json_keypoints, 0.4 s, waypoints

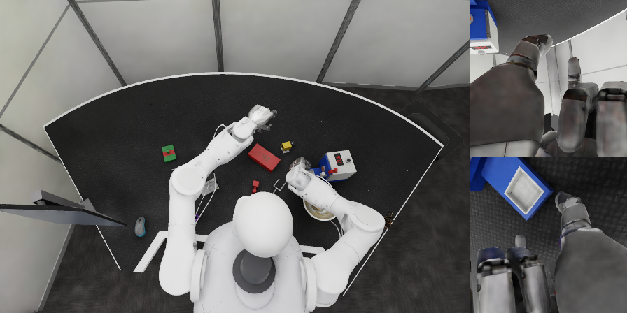R 498 -291 47, 8 -66 -74, -99 -12 0, 65, tips -61 -58 199, -57 -137 199, -28 -79 95, -8 -80 88, 11 -86 81. L 667 -85 272, 36 -41 -84, 84 -25 48, 30, tips -49 79 191, -49 119 191, -26 85 90, -5 87 85, 13 92 75. Camera 33 53 1293, 40 2 -92, 6 -100 0
{"right": {"points": [488.4, -211.1, 136.4, 540.2, -285.7, 47.0, 455.3, -295.7, 47.1], "thumb": [-61.0, -58.4, 198.6], "index": [-57.3, -136.7, 198.9], "middle": [-28.1, -78.7, 94.7], "ring": [-7.6, -80.5, 88.4], "little": [11.3, -86.4, 80.9]}, "left": {"points": [623.6, -35.8, 372.7, 687.7, -91.3, 284.2, 645.5, -78.8, 260.0], "thumb": [-49.5, 79.4, 190.5], "index": [-48.5, 119.2, 191.5], "middle": [-26.4, 84.6, 90.4], "ring": [-5.0, 87.2, 84.6], "little": [12.7, 92.1, 75.1]}}

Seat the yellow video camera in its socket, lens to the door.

{"right": {"points": [583.1, -154.8, 235.1, 649.9, -207.2, 139.6, 567.4, -238.3, 139.6], "thumb": [-60.8, -58.8, 198.7], "index": [-57.2, -136.4, 198.9], "middle": [-28.1, -78.9, 94.6]}, "left": {"points": [623.6, -35.8, 372.8, 688.2, -91.5, 284.6, 644.9, -78.7, 259.8], "thumb": [-49.5, 80.1, 190.3], "index": [-48.2, 118.4, 191.3], "little": [12.7, 92.2, 75.0]}}
